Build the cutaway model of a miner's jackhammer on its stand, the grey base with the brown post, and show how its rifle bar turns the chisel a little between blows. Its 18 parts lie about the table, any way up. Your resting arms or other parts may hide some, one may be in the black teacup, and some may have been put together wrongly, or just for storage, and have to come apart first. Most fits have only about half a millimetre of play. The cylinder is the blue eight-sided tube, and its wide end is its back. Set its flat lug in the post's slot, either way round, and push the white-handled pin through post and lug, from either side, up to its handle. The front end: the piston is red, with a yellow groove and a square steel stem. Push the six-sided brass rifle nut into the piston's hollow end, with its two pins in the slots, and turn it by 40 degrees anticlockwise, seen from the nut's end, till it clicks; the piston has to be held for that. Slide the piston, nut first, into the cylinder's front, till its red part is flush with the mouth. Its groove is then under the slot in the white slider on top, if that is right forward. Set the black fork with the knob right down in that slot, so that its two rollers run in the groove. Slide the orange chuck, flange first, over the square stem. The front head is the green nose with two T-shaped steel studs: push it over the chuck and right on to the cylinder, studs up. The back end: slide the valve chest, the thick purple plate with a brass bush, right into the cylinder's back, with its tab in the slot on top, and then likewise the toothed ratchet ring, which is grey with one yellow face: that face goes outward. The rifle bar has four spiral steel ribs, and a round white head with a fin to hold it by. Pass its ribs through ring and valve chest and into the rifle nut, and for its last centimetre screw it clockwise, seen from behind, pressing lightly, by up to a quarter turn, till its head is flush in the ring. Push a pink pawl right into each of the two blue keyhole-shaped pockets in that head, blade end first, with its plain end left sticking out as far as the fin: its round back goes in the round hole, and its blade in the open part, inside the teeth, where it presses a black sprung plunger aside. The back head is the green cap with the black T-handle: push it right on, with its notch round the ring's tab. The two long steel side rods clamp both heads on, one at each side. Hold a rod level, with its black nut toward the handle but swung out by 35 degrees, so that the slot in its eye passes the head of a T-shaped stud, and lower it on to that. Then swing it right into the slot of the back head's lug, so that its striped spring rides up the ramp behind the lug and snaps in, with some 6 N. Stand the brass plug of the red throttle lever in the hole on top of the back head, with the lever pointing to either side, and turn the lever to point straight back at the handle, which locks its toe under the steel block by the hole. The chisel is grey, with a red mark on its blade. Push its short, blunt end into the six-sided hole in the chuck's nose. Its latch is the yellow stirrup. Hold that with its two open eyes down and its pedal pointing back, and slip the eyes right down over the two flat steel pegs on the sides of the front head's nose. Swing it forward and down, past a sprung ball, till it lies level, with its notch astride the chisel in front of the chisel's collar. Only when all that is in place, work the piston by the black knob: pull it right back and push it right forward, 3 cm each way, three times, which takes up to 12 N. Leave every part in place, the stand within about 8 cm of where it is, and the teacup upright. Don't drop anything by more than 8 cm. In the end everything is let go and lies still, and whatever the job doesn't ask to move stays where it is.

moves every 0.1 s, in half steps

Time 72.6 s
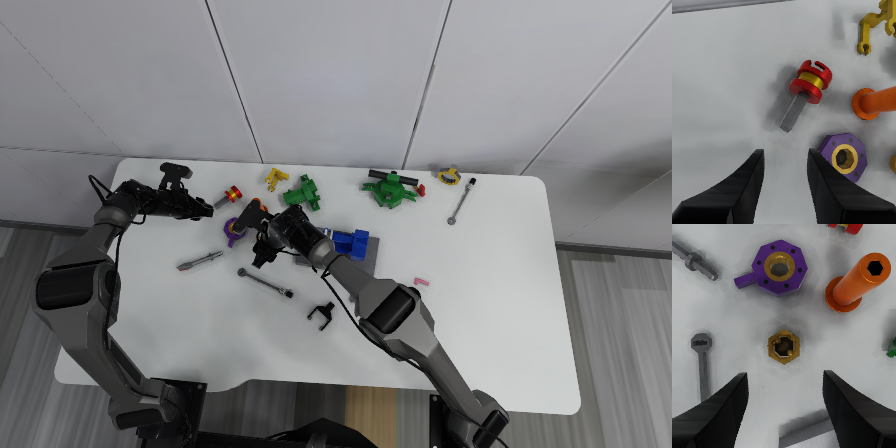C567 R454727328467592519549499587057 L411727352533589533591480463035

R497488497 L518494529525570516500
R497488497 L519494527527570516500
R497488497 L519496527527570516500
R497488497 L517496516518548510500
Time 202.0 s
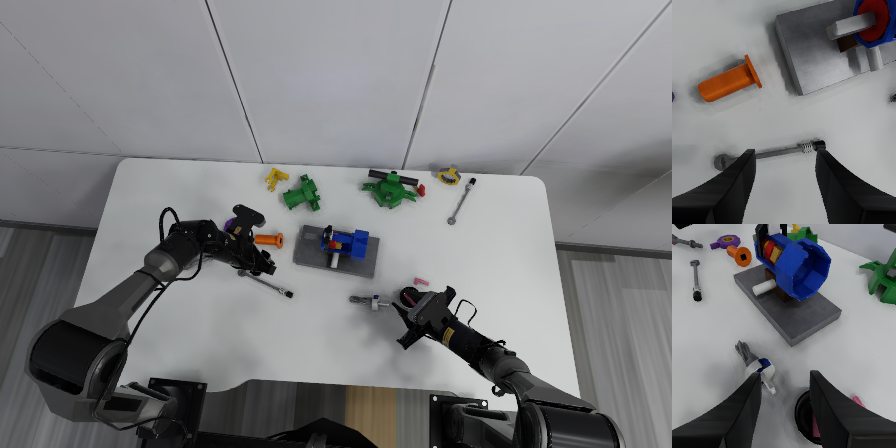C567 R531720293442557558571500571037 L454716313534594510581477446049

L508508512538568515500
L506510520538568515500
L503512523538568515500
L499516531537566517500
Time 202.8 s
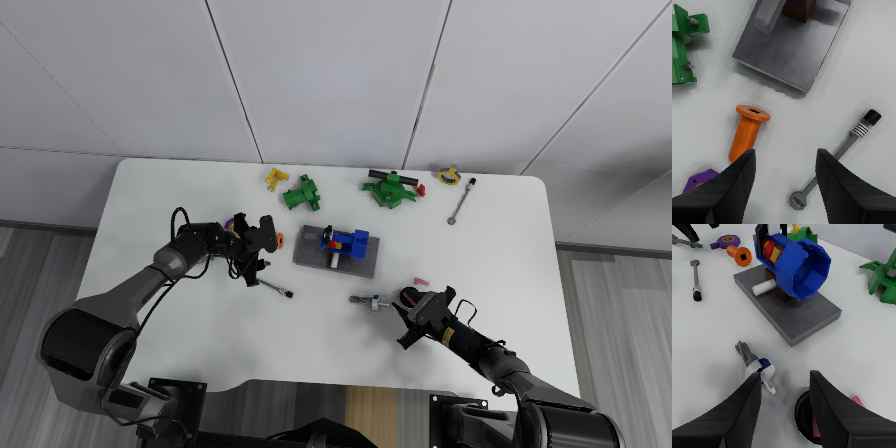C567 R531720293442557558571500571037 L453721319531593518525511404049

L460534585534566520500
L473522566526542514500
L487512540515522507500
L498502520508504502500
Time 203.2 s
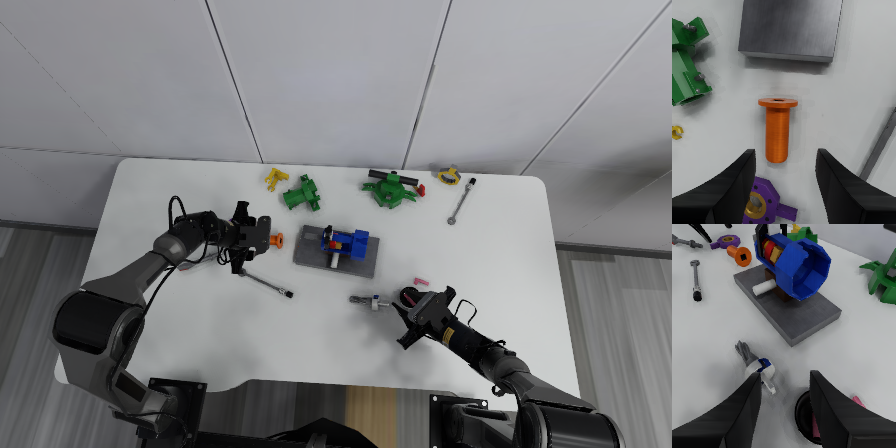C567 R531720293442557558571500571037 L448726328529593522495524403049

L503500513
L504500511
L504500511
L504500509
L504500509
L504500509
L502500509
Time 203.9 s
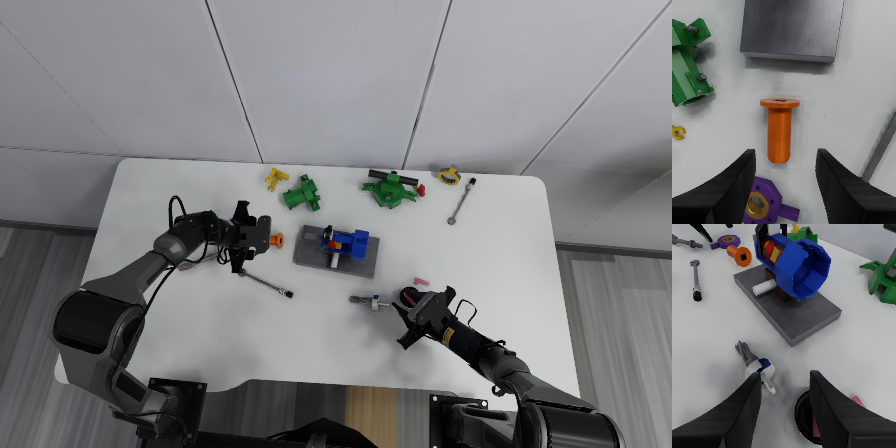C567 R531720293442557558571500571037 L448726329529593523495525403049

L502502511
L502502509
L503502507
L503502507
L503500507
L503502507
L503502507
L503500507
L503500507
L503502507
L503502507
L503500507
L503500507
L503502507
L503500507
L503500507
L503500507
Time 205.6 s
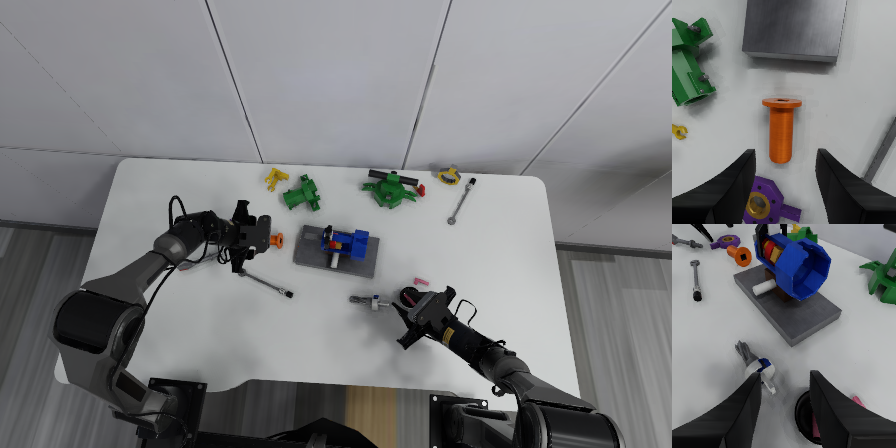C567 R531720293442557558571500571037 L448726329529593523496526403049

L508516512502502500488
L513532517502502500488
L516540518502504500493
L519538517
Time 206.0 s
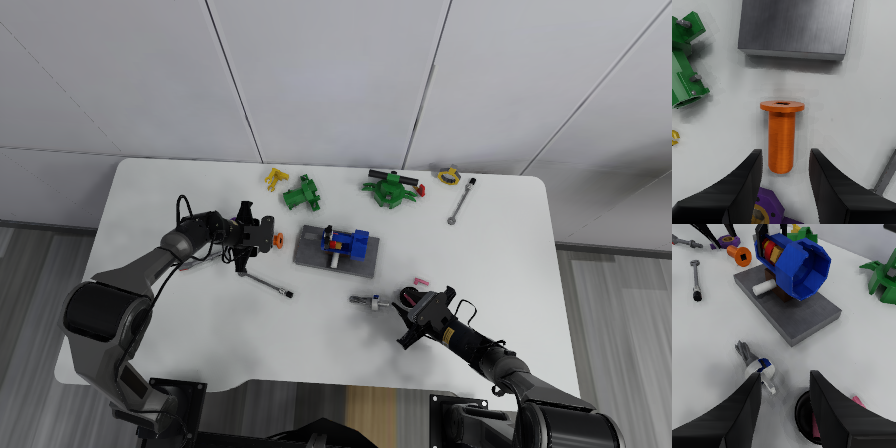C567 R531720293442557558571500571037 L449731331529593523495525403038

L517530516
L511518513
L510512510
L510512510
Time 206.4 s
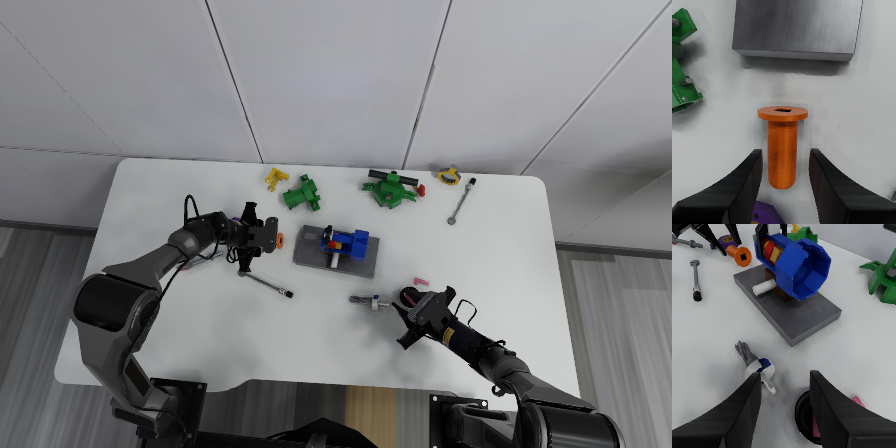C567 R531720293442557558571500571037 L450734332529593523494526403038

L510514508
L510516508
L510516508
L510516508
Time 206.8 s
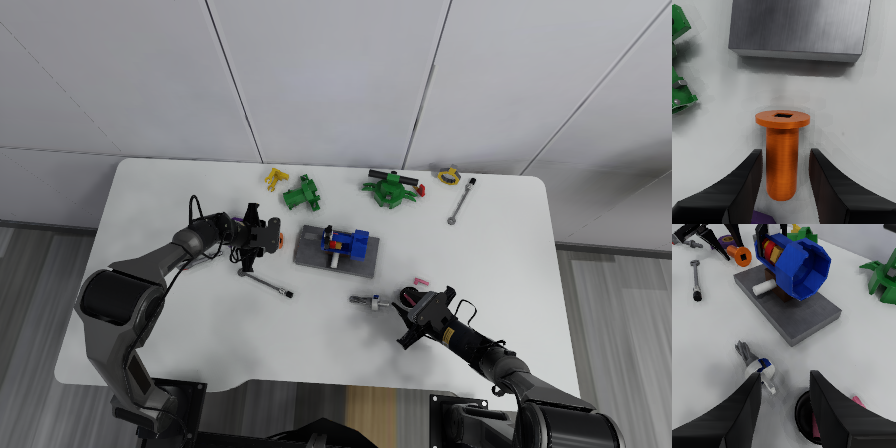C567 R531720293442557558571500571037 L451737333529593523495525403038

L508510508
L507506506
L505502505
L505500505
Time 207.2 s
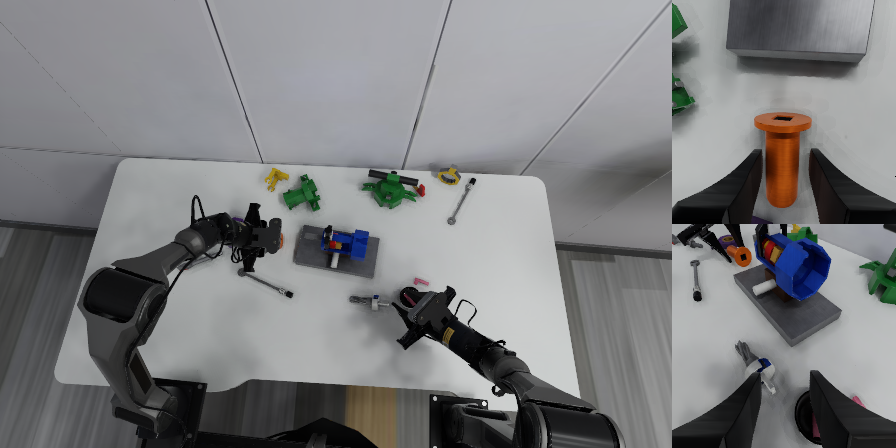C567 R531720293442557558571500571037 L452738333530593523494526404038

L505500505
L505500505
L505500503
L503502503
L503500503
L503500503
L503502503
L503502503
L503502503
L503500503
L503500503
L503500503
L503500503
L503500503
hold
L502500500502500502462
L502500500500500502462
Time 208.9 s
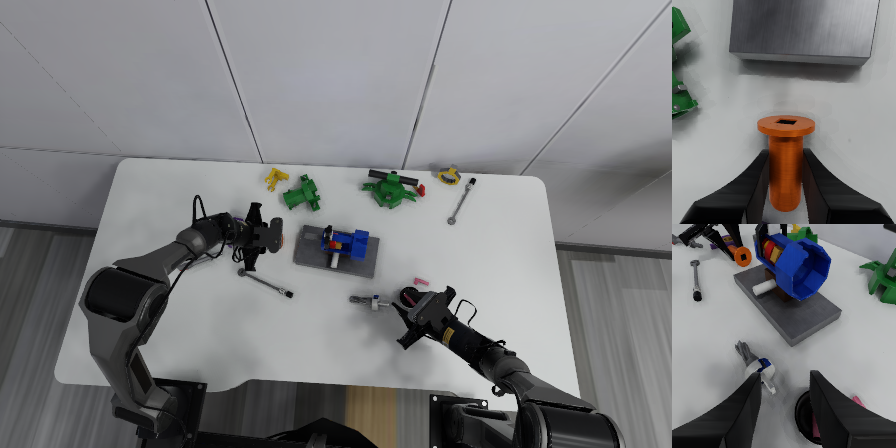C567 R531720293442557558571500571037 L452738334530593524494526404025

L500500500500500502475
L498500500500500502475
L498500498500502502475
hold
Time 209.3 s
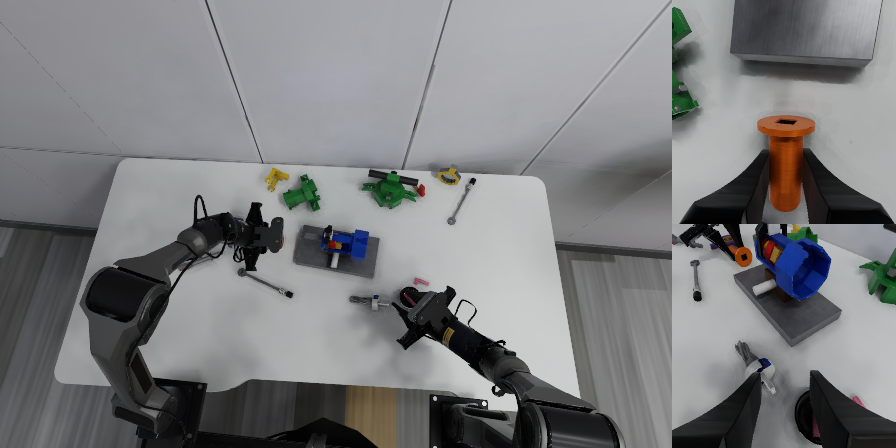C567 R531720293442557558571500571037 L453738334529593524494527404025

hold
hold
hold
hold
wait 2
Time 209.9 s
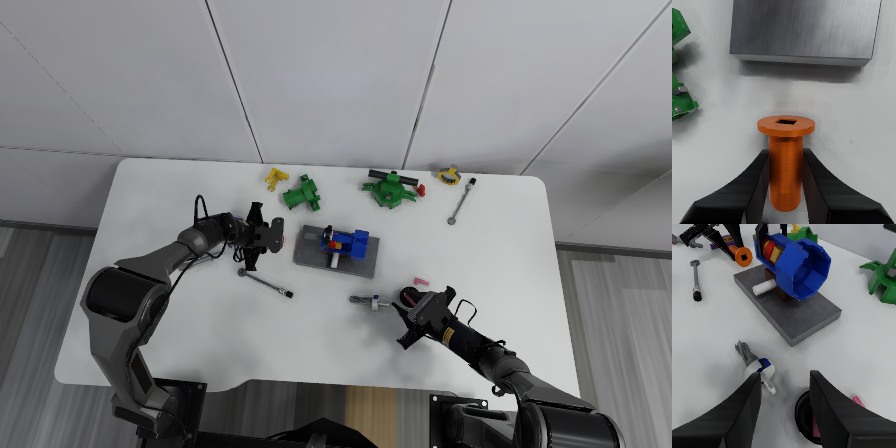C567 R531720293442557558571500571037 L453738334529593524493527404025

hold
R465506517510490492500 L500472498
R431512534520482482500 L500442498
R400522551529474470500 L533416497502506511490
R390528561535474461500 L568400499504514519490
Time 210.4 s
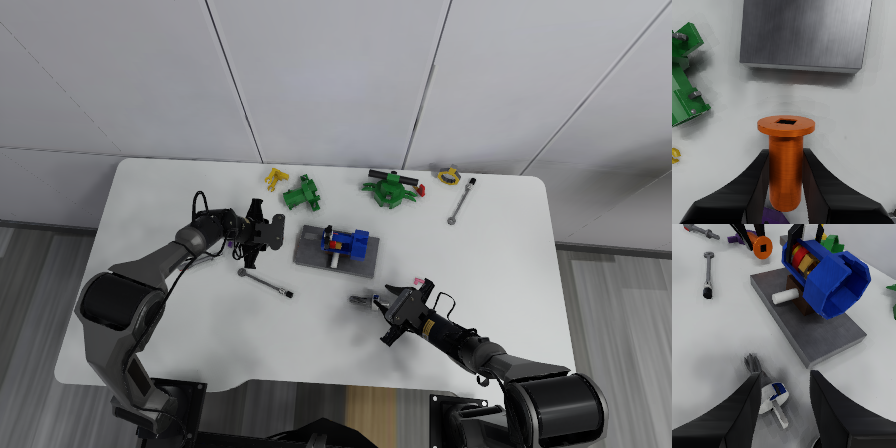C567 R519723296439557556560487579037 L455731333526594522490526404025

R371538553536470457500 L583416494504512519490
R359544544535468455500 L576440490502508517490
R404532528524478468500 L545466492502502509490
R455514517512492482500 L519482498
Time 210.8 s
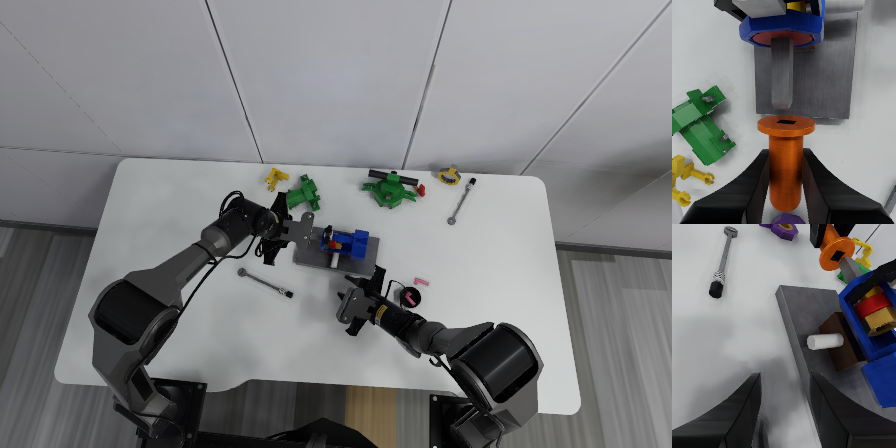C567 R500730302442560555540462583037 L467722332519596522482526405025

R490504508503500495500 L504494501
R497500503 L500496502
R497498503 L502496502
R497496503 L502496502
R495496503 L502494502
R497498503 L499494504
R495496503 L499496504
R495496503 L501494504
R497496503 L502494502
R497496503 L502494502
R497496503 L501494504
R497496503 L501496504
R497496503 L501494504
R497498503 L501494504
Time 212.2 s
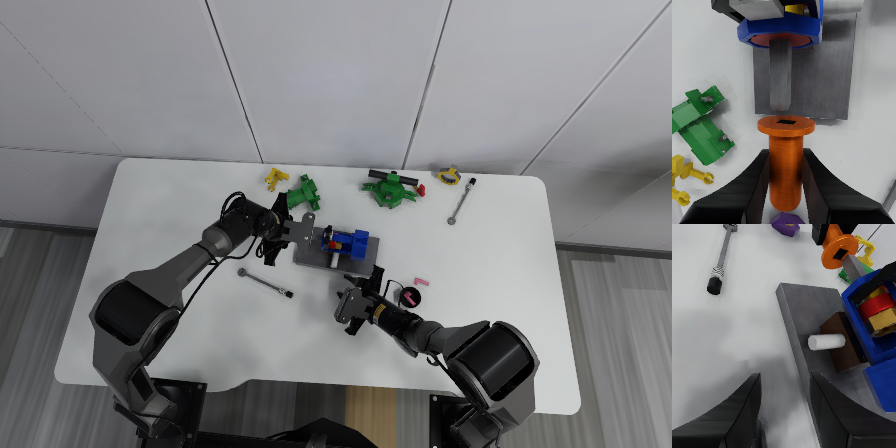C567 R500730303443561556540461583037 L467722332518596522482525405026

R495498503 L501494504
R497498503 L501494504
L501494504
L502496502
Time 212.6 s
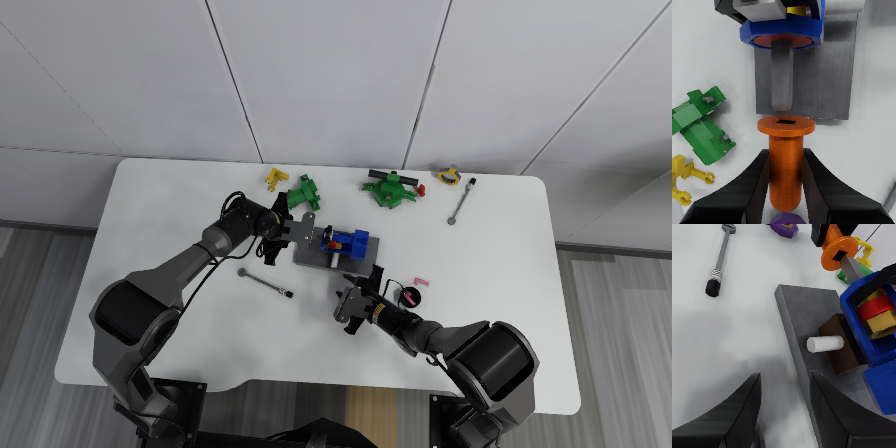C567 R500730303443560556540461583037 L467722332518596522482526405026

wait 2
L502498502507500495490
L505500505514500493490
L505500503513500495490
L507496504509500496490
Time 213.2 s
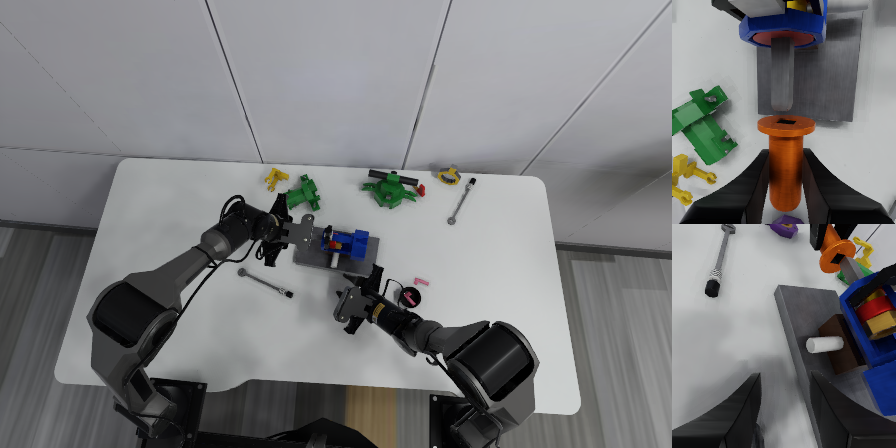C567 R499730303443560556540461583037 L467723332520595526483529406026

L507492504507500497490
L508492500
L508492502
L508492502
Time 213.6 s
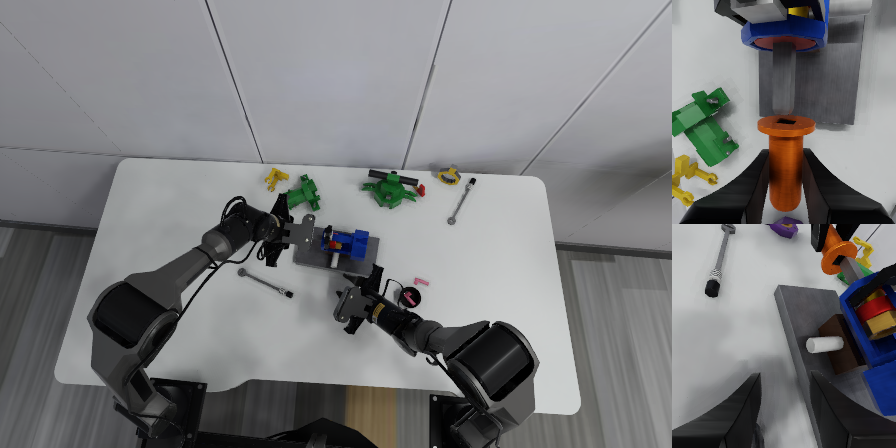C567 R499730303443560556540461583037 L467723332520594526484530406026

L506492501
L506492501
L504492501
L504492501
L504492501
L503492503
L504494501
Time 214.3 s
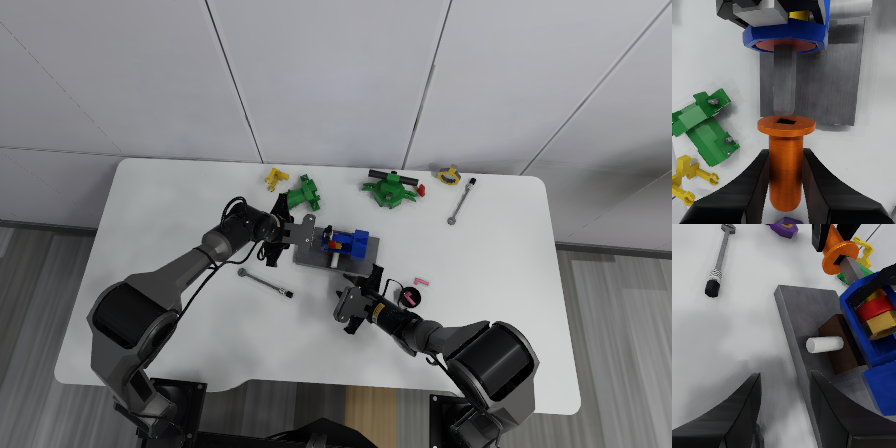C567 R499730303443560556540461583037 L468722332520594527484530406026

L504494501
L502496500
hold
hold
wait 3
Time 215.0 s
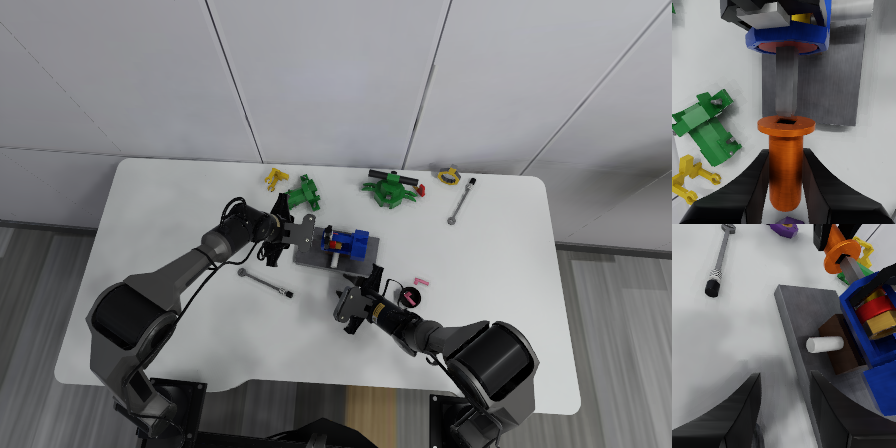C567 R499730303443560556540461583037 L468722333520594528484531406026

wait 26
L502500500
L502498500
hold
L502498500
hold
hold
hold
hold
hold
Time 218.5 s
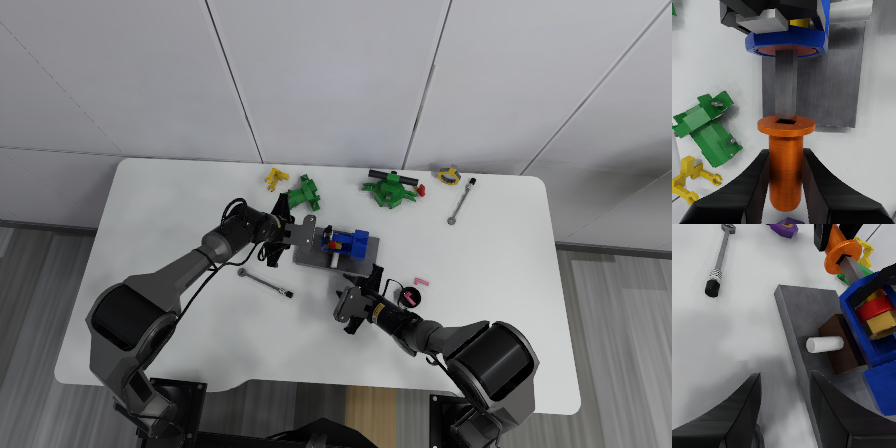C567 R499730303443560556540461583037 L468722332521594528484532407026

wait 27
L502498498500502500490
L503498497
L507498495
L509498496
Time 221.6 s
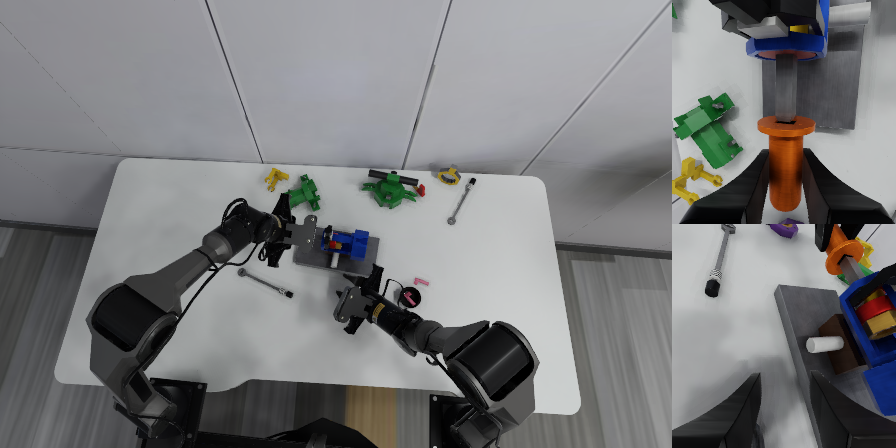C567 R499730303443560556540461583037 L469721332521594528483532407026

L513498497
L515498497
L513500499
L513502497
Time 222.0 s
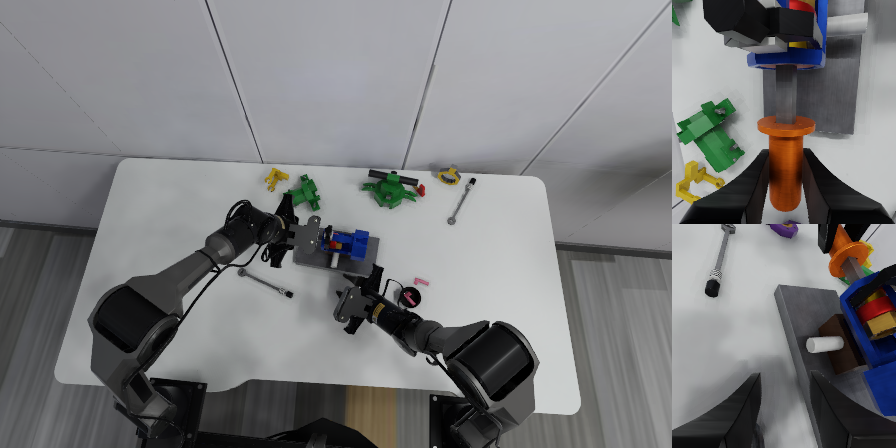C567 R499730303443560556540461583037 L470721332521594529482532407026

L517504498
L517504498
L519504496
L519504496
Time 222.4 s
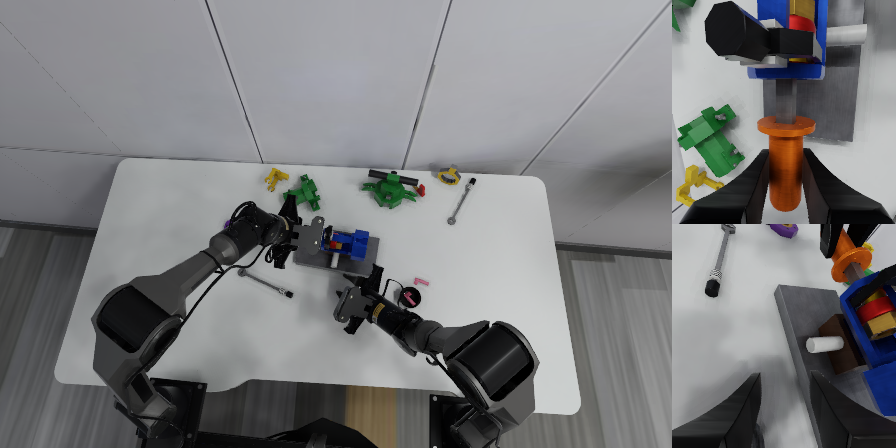C567 R499730303443560556540461583037 L473721331520594529483532407026

L517502498
L517502498
L519504496
L517504498
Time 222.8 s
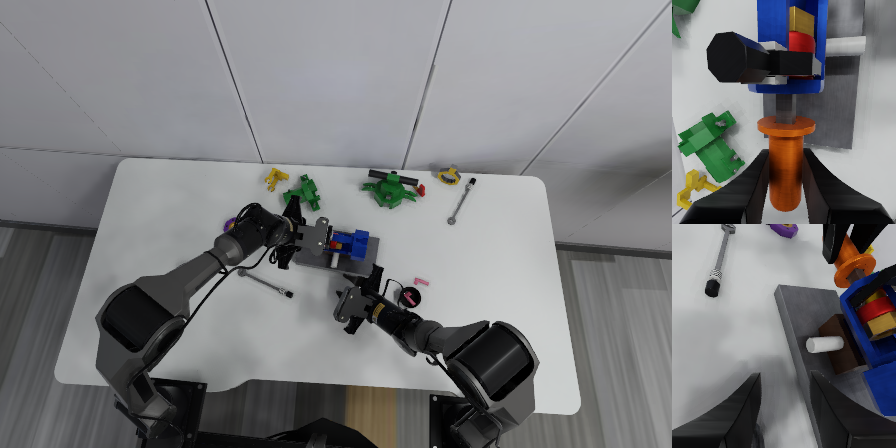C567 R499730303443560556540461583037 L475721331520594529483532407026

L519504496
L519502496
L517502498
L519502498
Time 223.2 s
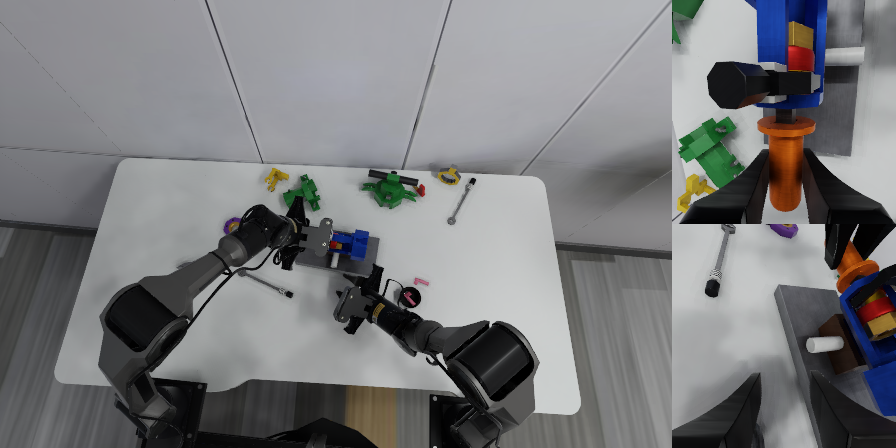C567 R499730303443560556540461583037 L477721330520594529483532407026

L521502497
L519502496
L519502496
L521502497
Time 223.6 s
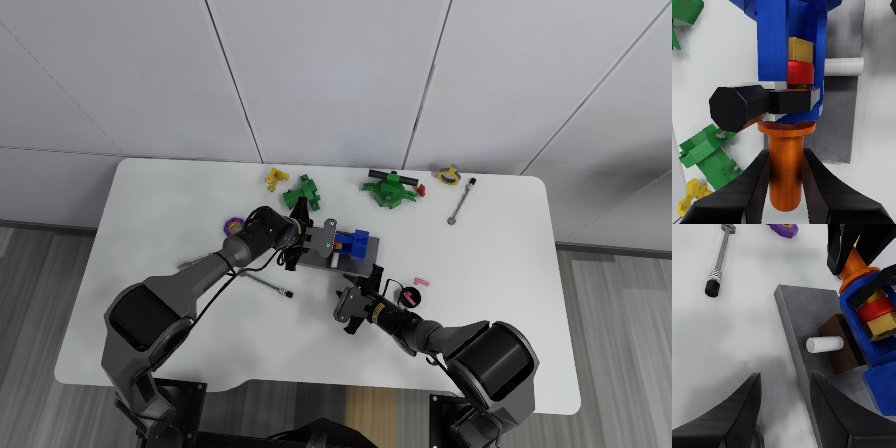C567 R499730303443560556540461583037 L479721330520594529483532407026

L521502497
L515502497
L511502498
L511502498
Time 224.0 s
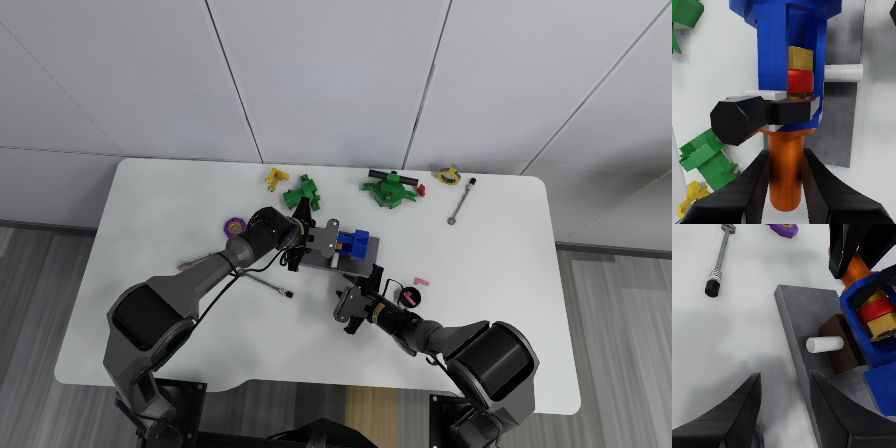C567 R499730303443560556540461583037 L480721330520594528483532407026

L511502498
L511502498
L511502498
L509502498
L509502498
L509502498
L509502498
L509502498
L509502498
L500500500
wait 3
L500500500500500500521
L500500500500500500521
L500502500500500500518
L489504504
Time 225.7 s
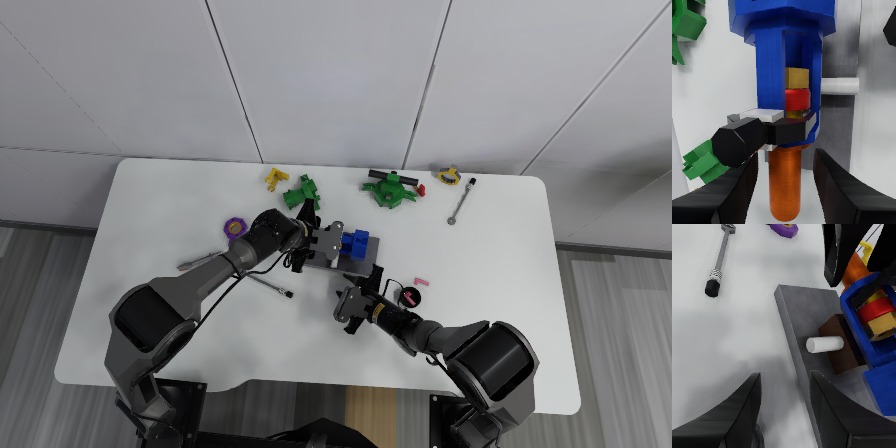C567 R499730303443560556540461583037 L482720329521593529482533407045

L482504506
L480504506
L480504506
L480506506497496503500
L480506506497496503500
L478506505497496503500
L478506505497496503500
L478506505497496503500
L478506505497496505500
L478506505497496505500
L481506504
L481508502
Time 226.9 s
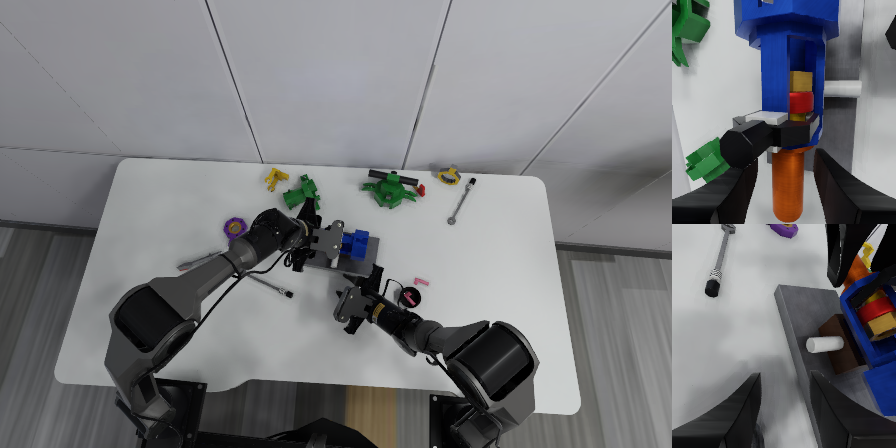C567 R499730303443560556540461583037 L483720329522593529482533407046

L479508501497498505500
L481508502
L483506502
L484506500
L484506500
L484506500
L484506500
L484506500
L485506501
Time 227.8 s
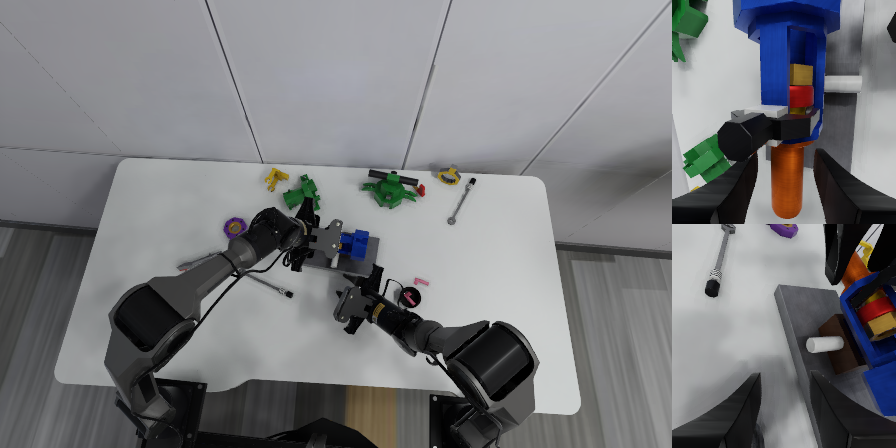C567 R499730303443560556540461583037 L482720330521593529483533407046

L490506500
L494504499
L496504499
L496504499
L483462492498498500500
L471420485
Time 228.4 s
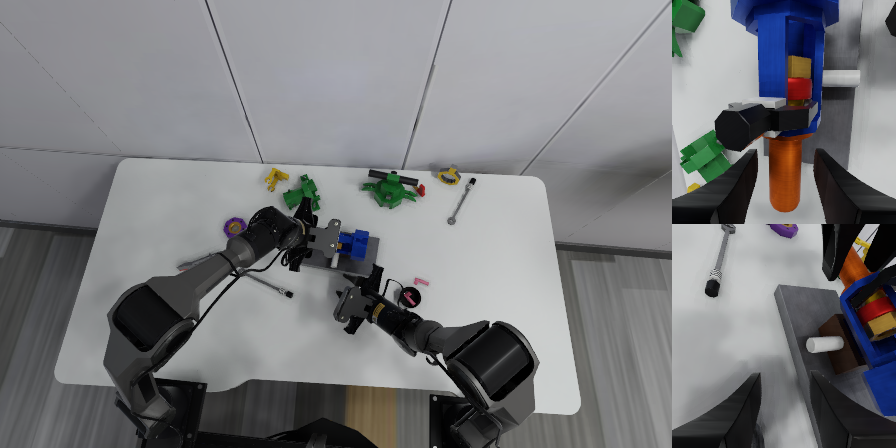C567 R499730303443560556540461583037 L481720329520594528483531407046

L452418524492488488506
L442432567485476476506
L441480589477468464509
L446518586472464459507
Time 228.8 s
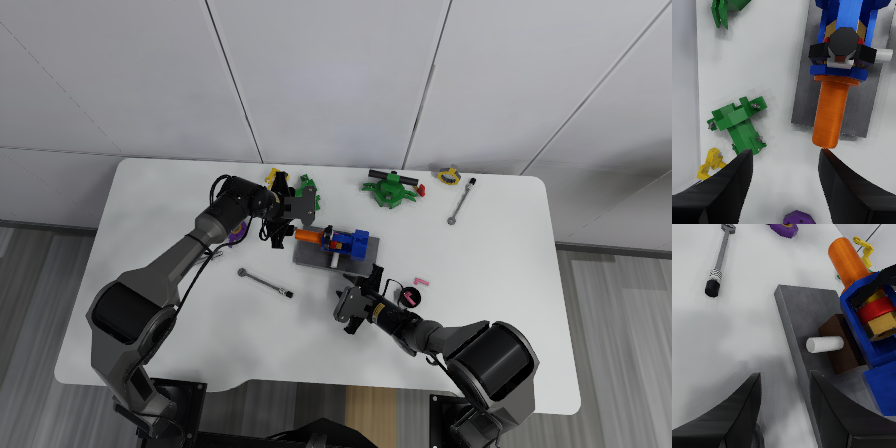C567 R499730303443560556540461583037 L471709338526593525497527404054

L461550581473464457509
L473560584473462455507
L489564596477462456500
L501564607479462458500
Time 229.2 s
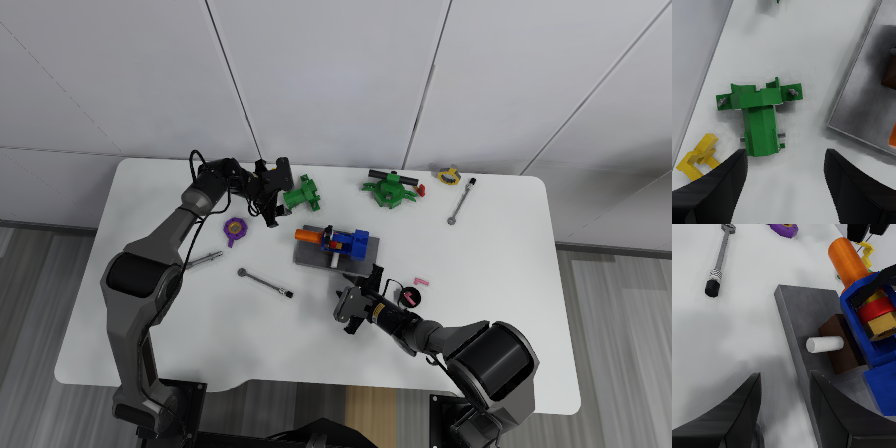C567 R499730303443560556540461583037 L464721356544588519526508404063

L507540571486476470500
L509516531491488484500
L509498504497496493500
L512490501
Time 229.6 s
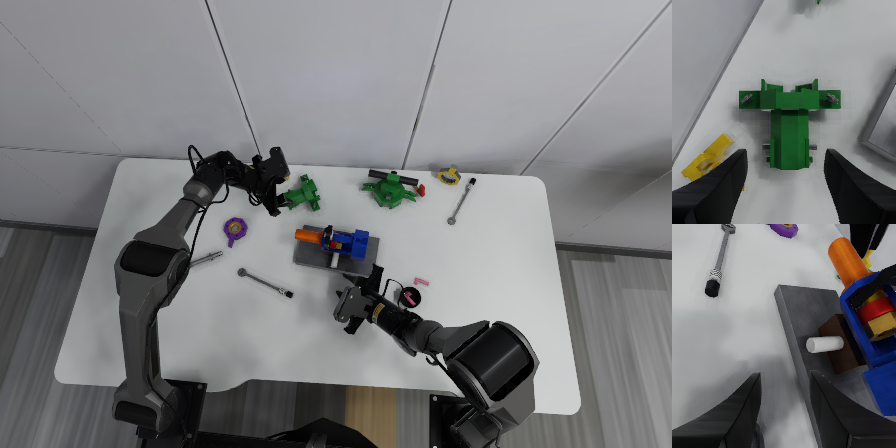C567 R499730303443560556540461583037 L463726362549585519535501406063

L510490500
L511490498
L510490500
L510490500
L510490500
L511490498
L511490498
L510492500
L508492500
L508492500
L508492500
L508492500
L508492500
L506492499
L504494501
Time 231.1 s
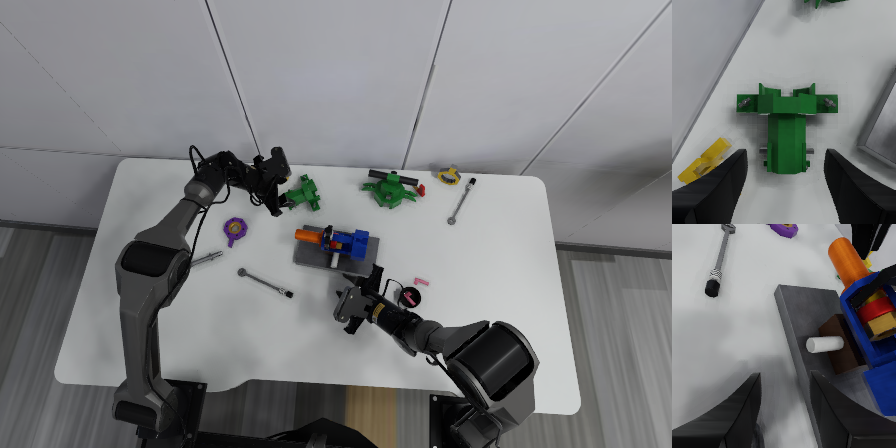C567 R499730303443560556540461583037 L464726362550584519535500406063

L502494500
L500494502
L500494502
L502494502
L502494502
L500494502
L500496500
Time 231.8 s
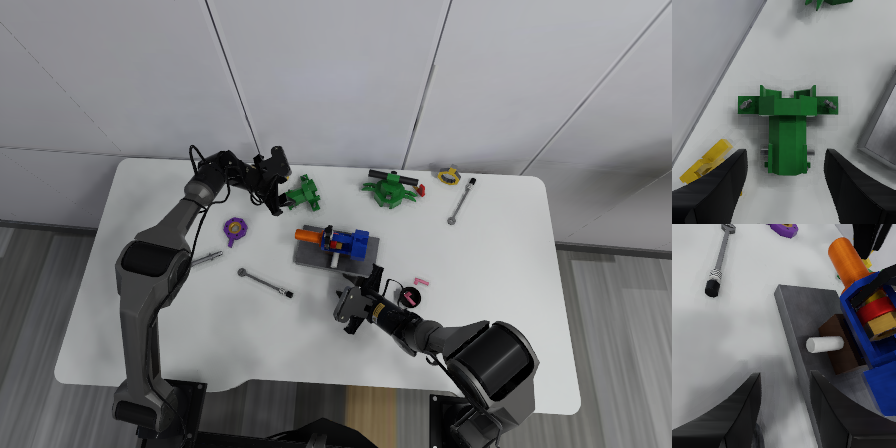C567 R499730303443560556540461583037 L464726362550584519535501406063

hold
hold
L510512502500500498488
L517528506498500498488
L515526505498502500493
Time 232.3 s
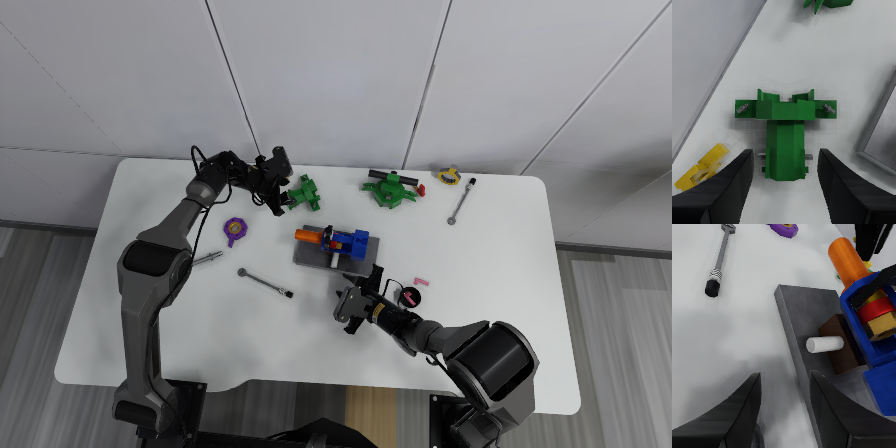C567 R499730303443560556540461583037 L466727362551584519535500406052

L515536505
L515536505
L513536507
L508526508
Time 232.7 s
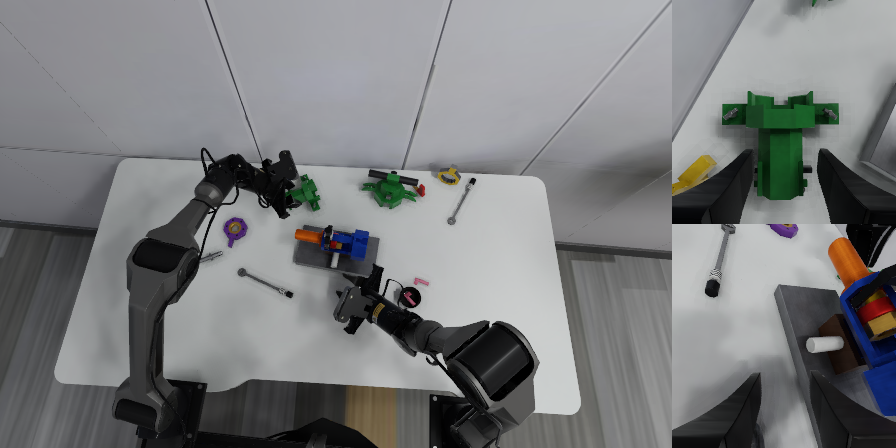C567 R499730303443560556540461583037 L469731362551584517534498406052

L506522508
L506520510
L508520510
L508522510
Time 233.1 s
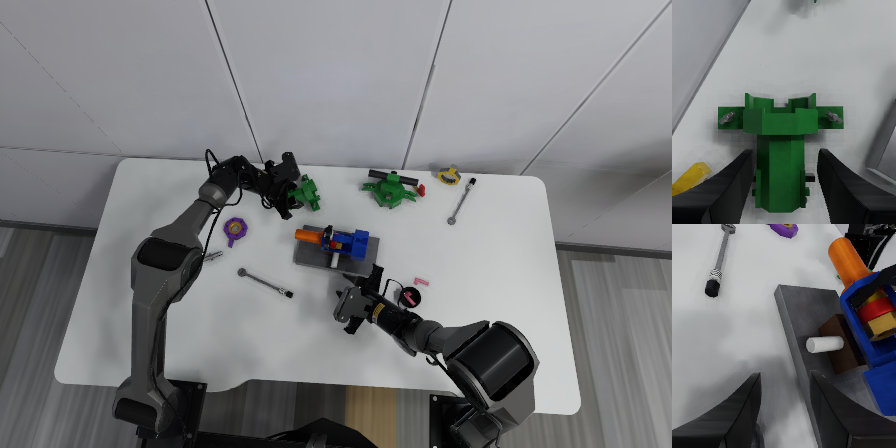C567 R499730303443560556540461583037 L470733363551584517534498406052

L508522508
L508522510
L506518508
L503512507
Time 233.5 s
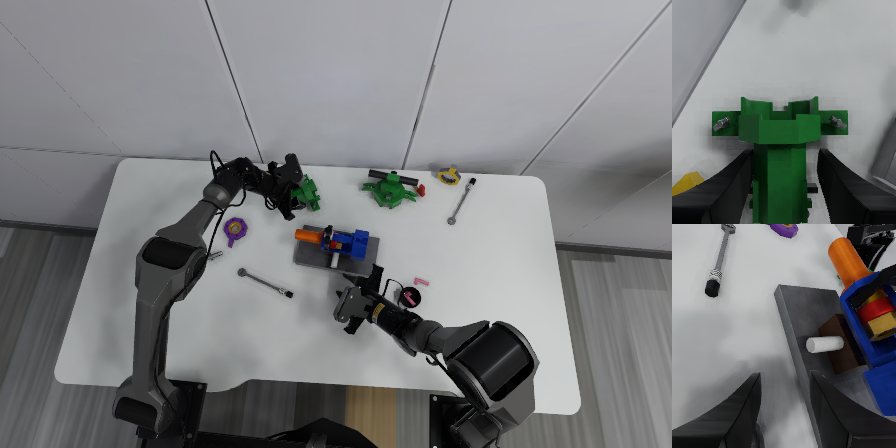C567 R499730303443560556540461583037 L471736363551584517533499406052

L499510506
L499508506
L499508506
L499508506
L499508506
L499508506
L499506504
L499506504
L499504504
L499504504
L499504504
L498506502
L498506502
L498506502
L498506502
L498506502
L498506502
L498506502
L498506502
L498506502
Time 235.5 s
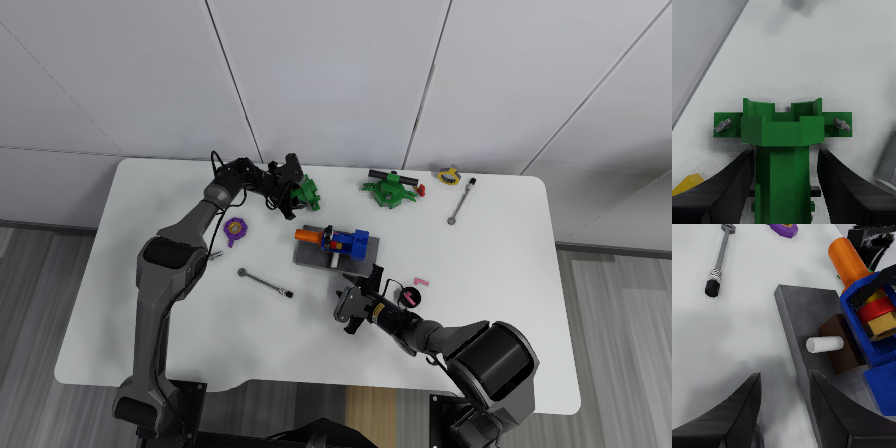C567 R499730303443560556540461583037 L471736364551584518534499406052

L498504502
hold
hold
hold
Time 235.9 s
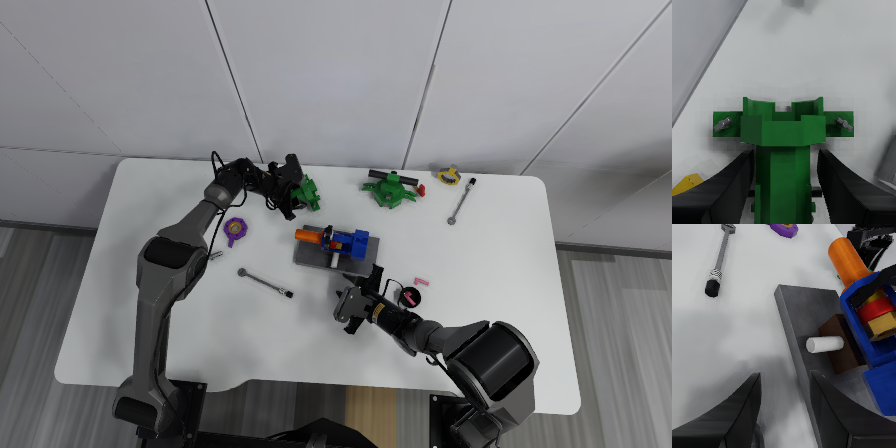C567 R499730303443560556540461583037 L471737364551584518534499406052

L500500500500498500460
L500500500500498500460
L500502500498500500462
L498502498498500500462
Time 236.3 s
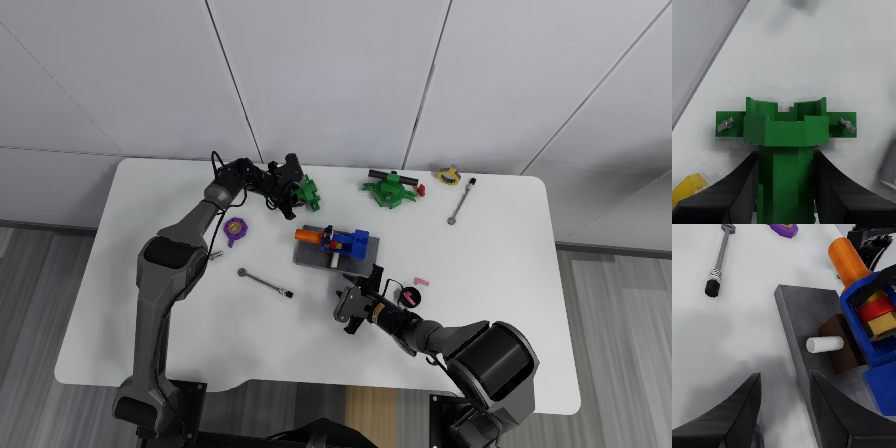C567 R499730303443560556540461583037 L471737364551584518535499406038

L500500498498500500462
hold
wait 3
L495466497
L491432496500504500490
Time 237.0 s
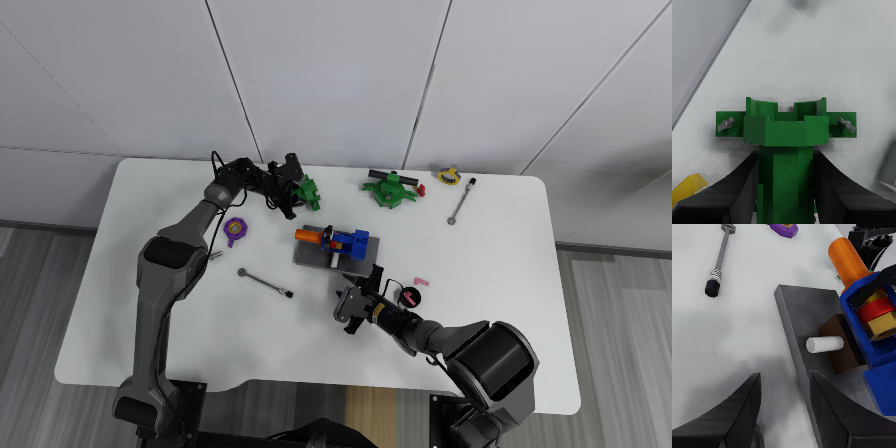C567 R499730303443560556540461583037 L471736364551584517535498406038

L461406475501520506490
L432386456505536513490
L420412417506550518490
L424448382505558522490
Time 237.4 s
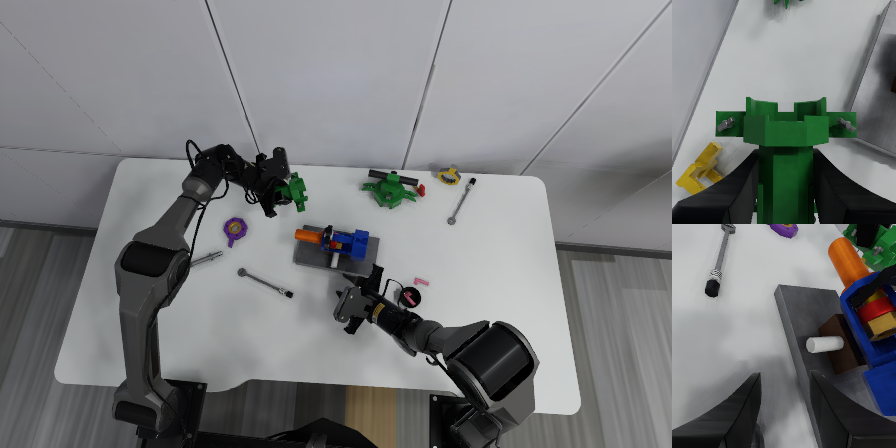C567 R499730303443560556540461583037 L462721356549587509518500402038

L448490357501564523490
L468512351499566522490
L512510390498552516490
L550504431500536510490
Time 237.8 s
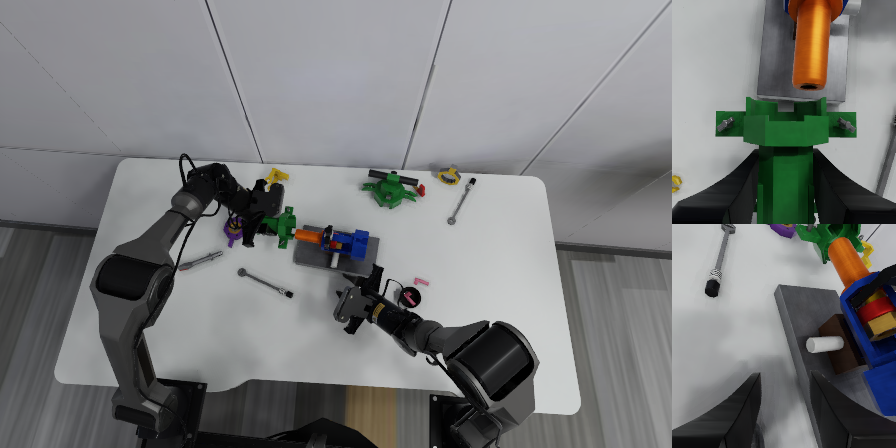C567 R499730303443560556540461583037 L458723337541591495489499401038

L546496467501518504490
L524492483502508502490
L505492495
L496492499
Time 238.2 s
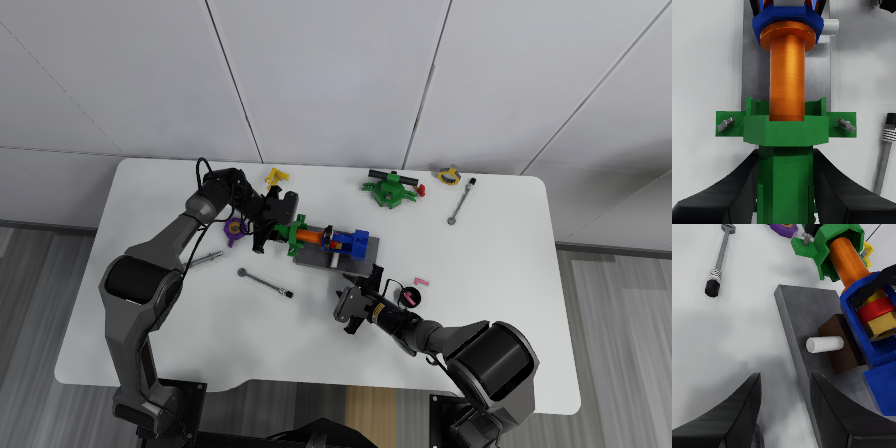C567 R499730303443560556540461583037 L465723333539592491482498402038

L496492501
L496492501
L496492501
L496492501
L496492501
L496492499
L498492500
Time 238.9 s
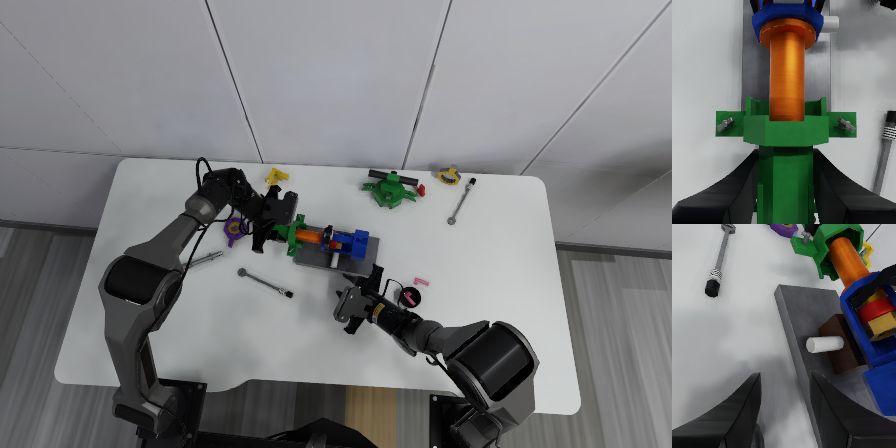C567 R499730303443560556540461583037 L464723333539592492481499402038

L498492500
L498496500
hold
L500496498
L500496498
L500496498
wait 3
